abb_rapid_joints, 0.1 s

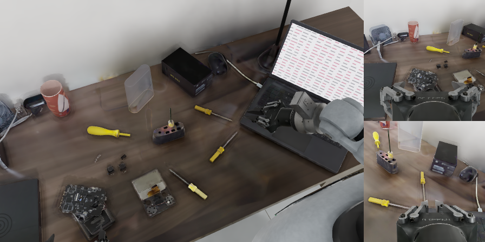R joints -81 56 20 117 4 -40 -21, 452 -183 76, 68 34 -65, 57 -80 18, 16. L joints 129 -72 -75 -135 -28 31 31, 296 353 171, 78 -19 -60, -24 -97 0, 102. Camera 5 233 971, 48 -22 -85, -41 -91 0
T_ROB_R: MoveAbsJ [-81.4,56.2,20.4,116.7,4.3,-40.2,-21.1], vmax, fine, tool0;
T_ROB_R: g_MoveTo 16.3;
T_ROB_L: MoveAbsJ [128.9,-71.9,-74.6,-135.0,-27.9,30.9,30.6], vmax, fine, tool0;
T_ROB_L: g_MoveTo 101.8;

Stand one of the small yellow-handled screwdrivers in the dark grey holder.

T_ROB_R: MoveAbsJ [-70.9,58.7,11.2,107.8,0.8,-39.2,-22.2], vmax, fine, tool0;
T_ROB_R: g_MoveTo 16.0;
